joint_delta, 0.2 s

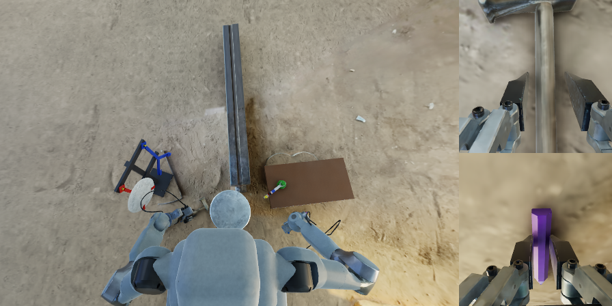R joints -73 33 -14 91 -62 -15 -48, 219 -434 12, 16 -27 -95, 86 51 0, 16. L joints 85 -55 -15 -83 10 6 39, 255 211 9, 26 -48 -84, -87 -49 1, 33. Camera 79 -26 1516, 36 1 -93, 0 -100 -1

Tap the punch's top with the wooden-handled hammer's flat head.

R500500500500500500500484 L495497503507503498498499
